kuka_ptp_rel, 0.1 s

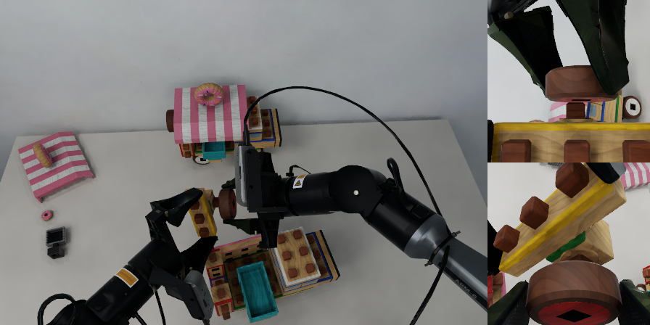R joints 35 86 -69 45 41 -91, 283 23 253, 25 74 -62, 92 1 38, 51. L joints -43 60 -25 -9 -22 76, 257 71 257, 75 -63 -18, -36 -16 -92, 95. Camera 14 15 800, 54 -3 -84, -5 -100 0

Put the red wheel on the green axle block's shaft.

R: PTP_REL {A1 0.01, A2 0.04, A3 -0.07, A4 0.00, A5 0.03, A6 0.01}
R: GRIP(10.5)
L: GRIP(54.3)
